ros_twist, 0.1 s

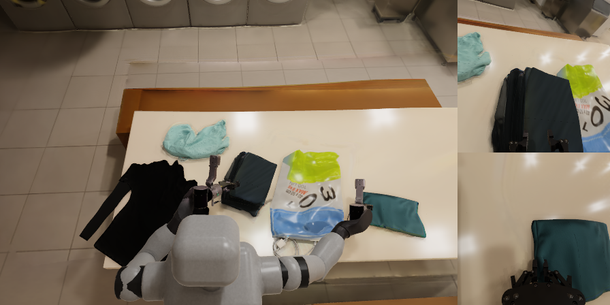R 348 -766 32, 39 -57 -72, -32 -82 48, 10. L 447 -93 171, 53 -55 -65, -37 -84 40, 36. Camera -90 -41 1351, 51 -3 -86, -5 -100 0

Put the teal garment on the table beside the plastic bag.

right_twist: {linear: {x: 0.000, y: 0.000, z: 0.000}, angular: {x: 0.00, y: 0.00, z: 0.00}}
right_gripper: {position: 0.000}
left_twist: {linear: {x: 0.000, y: 0.000, z: 0.000}, angular: {x: 0.00, y: 0.00, z: 0.00}}
left_gripper: {position: 0.036}
